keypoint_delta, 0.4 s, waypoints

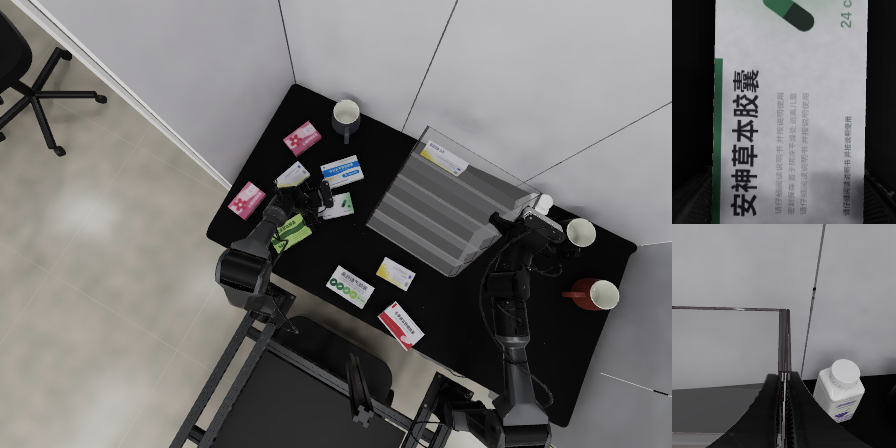R 428 751 158, 50 42 76, 84 0 -55, 2. L -58 1051 232, 31 95 7, 23 0 -97, 66. Camera 1065, 0 98 17, 100 0 0

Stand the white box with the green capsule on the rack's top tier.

R499501499506498499498498504 L499442489497504534507488510
